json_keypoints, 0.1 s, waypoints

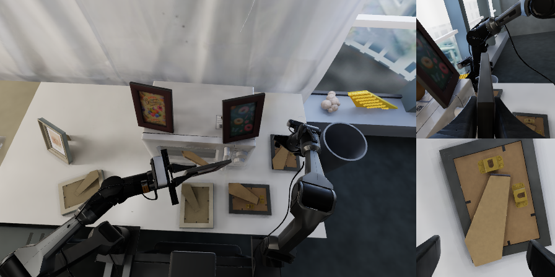R 405 -375 111, 15 -2 -99, -31 -95 -3, 81. L 197 12 359, 35 -93 -11, -92 -33 -20, 13. Camera 4 -38 992, 43 1 -90, 7 -100 2
{"right": {"points": [387.1, -373.5, 229.4, 421.1, -327.4, 112.5, 389.9, -423.3, 109.1]}, "left": {"points": [154.1, 123.6, 372.2, 181.4, 6.8, 355.4, 211.8, 17.6, 362.1]}}

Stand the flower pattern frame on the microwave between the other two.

{"right": {"points": [391.2, -376.6, 219.5, 425.7, -331.9, 102.1, 393.1, -428.2, 99.8]}, "left": {"points": [187.8, 135.3, 423.8, 221.1, 19.6, 423.6, 239.8, 26.7, 422.9]}}
